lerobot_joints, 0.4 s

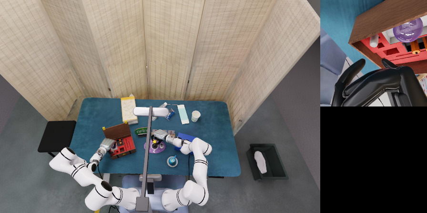R joints 72 -88 -4 -67 -83 37 33, 423 -12 78, -51 57 -64, 75 66 0, 11, tips -20 105 107, -41 116 135, -43 79 93, -54 79 74, -68 84 61. L joints -47 -59 11 -110 51 55 25, 352 302 103, -18 -51 -84, 98 -20 -8, 27, tips 30 95 118, 53 119 135, 49 78 87, 63 78 74, 72 83 55. Camera -123 -33 1402, 56 -2 -83, 0 -100 2
{"right_j1.pos": 72.0, "right_j2.pos": -87.8, "right_j3.pos": -3.9, "right_j4.pos": -66.6, "right_j5.pos": -83.2, "right_j6.pos": 36.7, "right_j7.pos": 32.5, "right_grip.pos": 11, "right_thumb_x.pos": -19.7, "right_thumb_y.pos": 104.8, "right_thumb_z.pos": 106.7, "right_index_x.pos": -41.1, "right_index_y.pos": 116.1, "right_index_z.pos": 135.2, "right_middle_x.pos": -42.9, "right_middle_y.pos": 79.4, "right_middle_z.pos": 92.6, "right_ring_x.pos": -54.4, "right_ring_y.pos": 79.1, "right_ring_z.pos": 74.4, "right_little_x.pos": -68.3, "right_little_y.pos": 84.1, "right_little_z.pos": 61.3, "left_j1.pos": -47.0, "left_j2.pos": -59.4, "left_j3.pos": 11.4, "left_j4.pos": -110.0, "left_j5.pos": 50.9, "left_j6.pos": 55.0, "left_j7.pos": 24.5, "left_grip.pos": 27, "left_thumb_x.pos": 30.5, "left_thumb_y.pos": 94.7, "left_thumb_z.pos": 117.9, "left_index_x.pos": 53.2, "left_index_y.pos": 119.3, "left_index_z.pos": 134.6, "left_middle_x.pos": 49.4, "left_middle_y.pos": 78.0, "left_middle_z.pos": 86.6, "left_ring_x.pos": 63.1, "left_ring_y.pos": 78.0, "left_ring_z.pos": 73.7, "left_little_x.pos": 72.1, "left_little_y.pos": 83.5, "left_little_z.pos": 54.6}

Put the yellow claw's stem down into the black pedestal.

{"right_j1.pos": 72.0, "right_j2.pos": -87.8, "right_j3.pos": -4.0, "right_j4.pos": -66.6, "right_j5.pos": -83.2, "right_j6.pos": 36.8, "right_j7.pos": 32.5, "right_grip.pos": 0, "right_thumb_x.pos": -19.8, "right_thumb_y.pos": 104.7, "right_thumb_z.pos": 106.8, "right_index_x.pos": -41.1, "right_index_y.pos": 116.1, "right_index_z.pos": 135.2, "right_middle_x.pos": -42.8, "right_middle_y.pos": 79.4, "right_middle_z.pos": 92.5, "right_ring_x.pos": -54.3, "right_ring_y.pos": 79.1, "right_ring_z.pos": 74.3, "right_little_x.pos": -68.3, "right_little_y.pos": 84.1, "right_little_z.pos": 61.3, "left_j1.pos": -47.5, "left_j2.pos": -61.5, "left_j3.pos": 12.0, "left_j4.pos": -107.8, "left_j5.pos": 49.9, "left_j6.pos": 54.2, "left_j7.pos": 25.7, "left_grip.pos": 23, "left_thumb_x.pos": 30.5, "left_thumb_y.pos": 94.7, "left_thumb_z.pos": 117.9, "left_index_x.pos": 53.2, "left_index_y.pos": 119.4, "left_index_z.pos": 134.6, "left_middle_x.pos": 49.4, "left_middle_y.pos": 78.0, "left_middle_z.pos": 86.6, "left_ring_x.pos": 63.1, "left_ring_y.pos": 78.0, "left_ring_z.pos": 73.6, "left_little_x.pos": 72.1, "left_little_y.pos": 83.5, "left_little_z.pos": 54.6}
